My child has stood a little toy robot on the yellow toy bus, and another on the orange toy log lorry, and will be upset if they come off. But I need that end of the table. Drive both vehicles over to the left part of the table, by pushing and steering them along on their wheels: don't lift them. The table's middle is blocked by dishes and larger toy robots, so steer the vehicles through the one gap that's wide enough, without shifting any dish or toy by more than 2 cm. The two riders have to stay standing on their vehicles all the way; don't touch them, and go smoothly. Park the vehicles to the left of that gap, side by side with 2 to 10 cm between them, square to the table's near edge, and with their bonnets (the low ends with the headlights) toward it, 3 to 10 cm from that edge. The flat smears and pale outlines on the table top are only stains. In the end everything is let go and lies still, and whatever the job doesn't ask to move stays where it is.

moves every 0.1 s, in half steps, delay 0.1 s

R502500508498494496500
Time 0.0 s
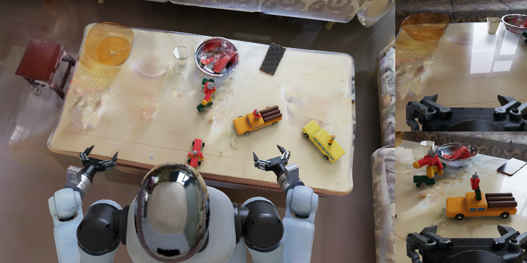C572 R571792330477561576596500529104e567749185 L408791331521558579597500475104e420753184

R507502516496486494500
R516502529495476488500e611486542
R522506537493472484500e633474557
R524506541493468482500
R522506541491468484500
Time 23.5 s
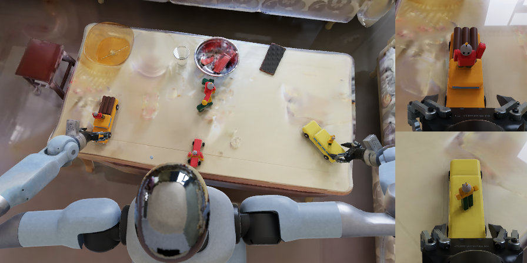C572 R653814332474590535581500559075e629684256 L390809355508585551599500484101e351696247

R498502504 L502484498
R500502504500500500495 L502484500
R500502502500500500495 L500484500
R498502502 L502484500
L502486500
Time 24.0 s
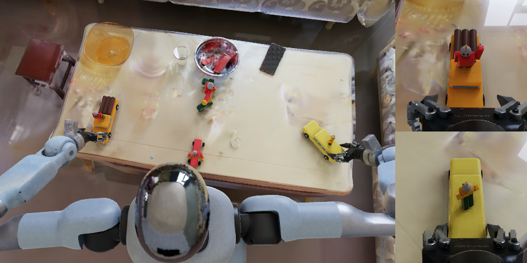C572 R653815333474590535581501559070e629685256 L390806354508585551599500484102e352694245

R498502502500498500494 L502490502
R498502502500498500494 L502494502
R498502502500500500488 L502496502
R500502502500500500490 L500496504
R500502502500500500492 L500496504
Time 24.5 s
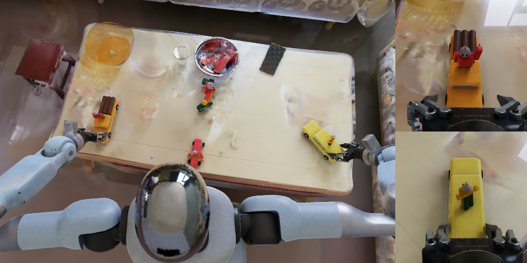C572 R653815333474590535581500559064e629685256 L390805354508585552599500484102e352693244

R500502500500500500494
R500502498500500500494
R498502498500500500504
R498502502500498500506 L504500498
R496502506500494500500 L506500494500502500500
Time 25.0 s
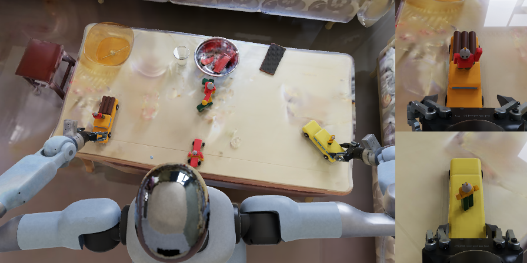C572 R653815333474590535580500559064e629686256 L390805354508585552599500484102e352693244

R491502519500488500500 L517500487500508502500
R489502527500484500500 L525502481500514502500
R484500537502478502500 L537504474498518500500
R478500543502474502500 L538504472496518502500
R471500552502472500500 L543504474496520502500
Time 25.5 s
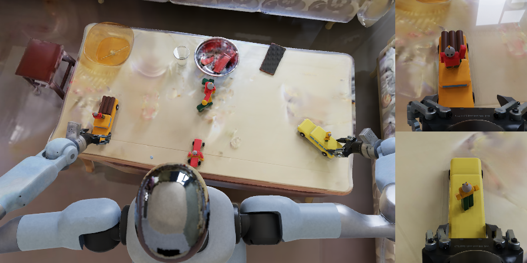C572 R650815339469590530570500572064e630696256 L396804351512585551597501474102e352692243

R467500556502472500500 L547502477498520500500
R459498558502472502500 L545502481498520500500
R457498557502472502500 L549502481498520502500
R453498553502472502500 L551500487500520502500
R453498549502472502500 L555500489498522500500
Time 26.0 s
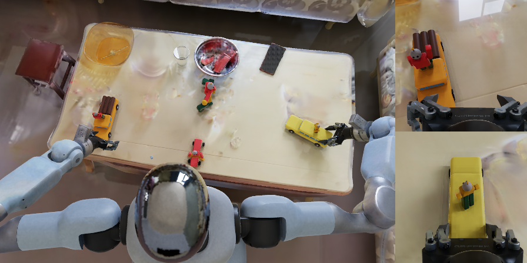C572 R640816351462590520547501588064e629718260 L407804346519586547590503457102e352693244

R448498543502474502500 L552502493498522500500
R448498539502476502500 L552500501500520500500
R446498533500476500500 L552498503500520500500
R444498531500478500500 L552498505500522500500
R439498527500478500500 L551498509500520502500
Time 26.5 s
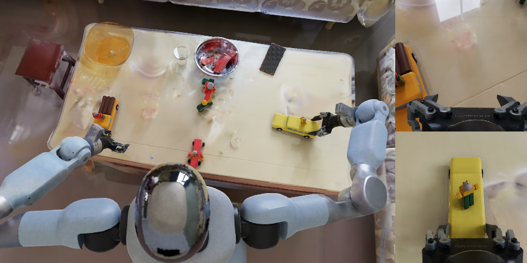C572 R627816360458590511526501596064e625727270 L419805345527587541581503441102e351698248

R439498523500478500500e494498528 L549498511498520502500
R439498519502480500500e495492526 L549498515498520500500
R439500517502480500500 L545498519500520500500
R437500516500482500500 L545498519500520502500
R433500514500482502500 L545498519500520502500
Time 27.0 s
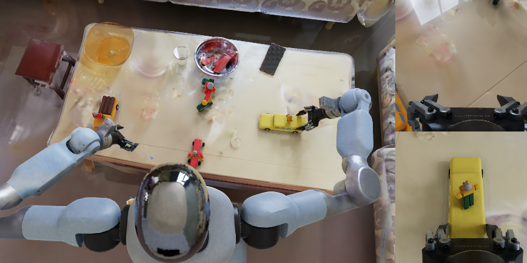C572 R612816365457590504509500600064e623729277 L431804348532588534569503427102e351706257

R436500510500484500500e497492518 L545500519500520502500
R436500508500486500500e499486516 L541500522500520502500
R438500504500486500500 L541498524498520502500
R436500504500488500500 L541500524498520502500
R434500502500488500500 L539500524500520504500
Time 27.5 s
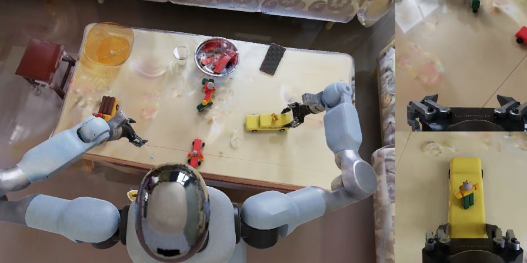C572 R596816367456590498497500600064e622729281 L443804352537589527554503416102e353708271

R434500500500490500500 L539500522500520502500
R436500498500492500500e501490510 L541502520498522502500
R434500496500492500500e501486512 L541502522498520502500
R438500494500492498500 L541502522500520502500
R437500492 L539502522500520502500
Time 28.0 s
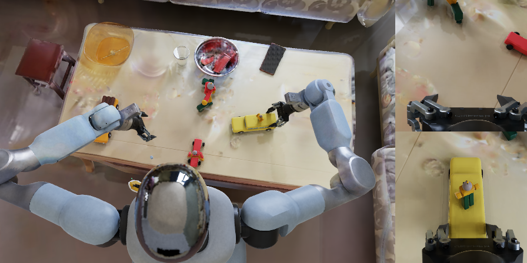C572 R580816367456590495489500599064e621729283 L454804357540590519538503407102e358707286

R433500492 L541502520498520502500e532478564
R433500490 L543502520498520502500e536470568
R435500488500502500500 L539502520500520504500
R435500486500506500500e504492500 L539504520500520504500
R435500486500508502500e504492498 L541504518500520502500
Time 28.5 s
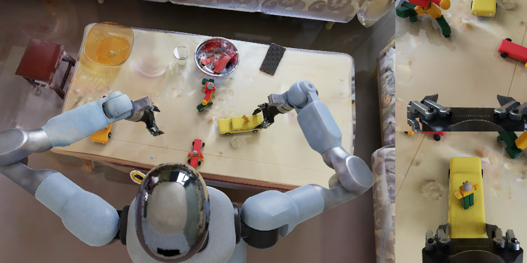C572 R564816366457590496491500600064e620730283 L465804362541590511520503402102e366704301

R439502483500510500500 L539504516500518502500
R437502486500510500500 L535506514498516502500e541474550
R435502486498508500500 L535506512498516502500e543468550
R433502490498506500500 L527506513500516504500
R433502492500504500500 L527506511500514502500
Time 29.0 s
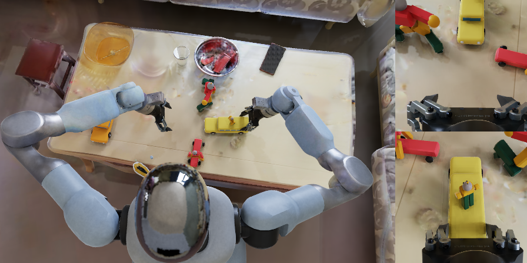C572 R548816364457590500500500600064e620730284 L475804365541591504505502400102e376700313

R436502494500504500500 L525508509500512502500
R436502494 L523508509500512502500
R442502493500504500500 L522508507498512502500e536482530
R446502495500506500500 L520508507498510502500e536480528
R452502495500508500500 L516510507500510502500
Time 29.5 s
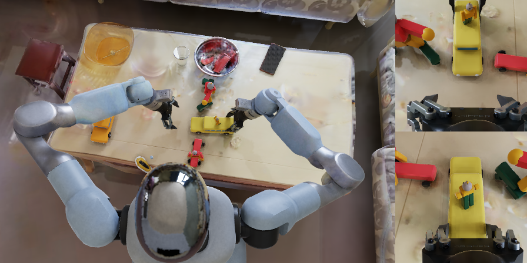C572 R532816363457590502505500600064e616735287 L481806367541591499494501400102e383698320

R456502495498508502500 L516510503500510502500
R462502494498508500500 L516510501500508502500
R466502496500510500500 L516512501500508502500
R470502494500508500500 L512514499498508502500
R474502495500508500500 L510514499498506502500e523492515
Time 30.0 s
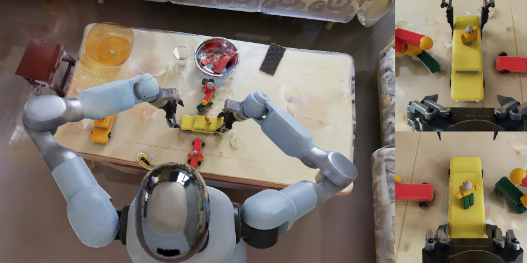C572 R522816363457590506513500599064e614738290 L486807368539592496486502401102e389697324

R484502497 L506510500e517490511
R488502497498504500500 L504508500500504500500
R488502499498506500500 L506508500500506500500
R496504500 L504510500
R498502500500502498500 L504510498
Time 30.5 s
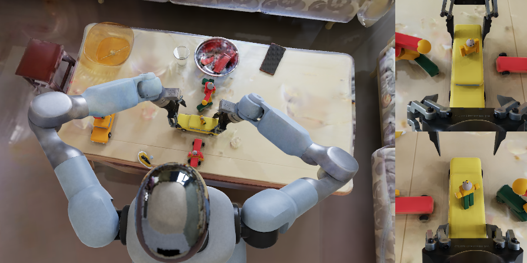C572 R517816362456590507518501598064e614734293 L488809369539592494483501401102e392696327

R494502498500504498500e503464520 L502512496500504500500
R494504498e503460522 L504512496
R496502498500502498500 L504512496498504502500e514496507
R494502498 L504510496e515496509
R498502498 L502506498
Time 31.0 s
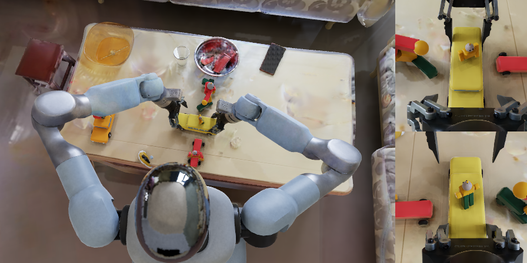C572 R515816363457590509521500598064e614727297 L489810368539592493481501402102e394696328

L500504500
hold
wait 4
R502502500500502500504 L502512498
L504522498
L506530498
